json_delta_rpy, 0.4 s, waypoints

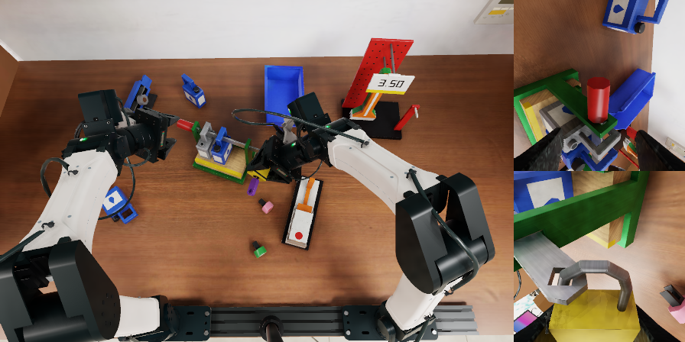R 333 37 106, -6 73 -68, -25 -67 -70, 44. L 417 237 158, 59 -41 -69, 66 -25 71, 52. Camera 56 36 790, 37 1 -93, -1 -100 -1

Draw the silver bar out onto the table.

{"right": {"position": {"x": -5.6, "y": 2.5, "z": 1.1}, "rotation": {"roll": 0.9, "pitch": 0.8, "yaw": 0.8}, "grip": 0.33}, "left": {"position": {"x": -0.8, "y": -1.1, "z": -1.6}, "rotation": {"roll": -0.7, "pitch": 0.7, "yaw": -0.2}, "grip": 0.57}}
